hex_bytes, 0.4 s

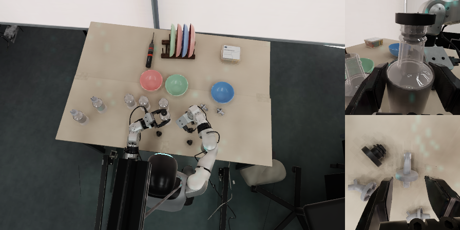R 101 1329 378, -2 100 3, -52 -3 85, 42. L -29 1222 372, 92 -5 38, 38 -2 -93, 53. Camera 1367, 0 96 29, 100 0 0

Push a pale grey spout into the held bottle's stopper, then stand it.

8017F88748107FC7FF7BE8008008008008008007AD
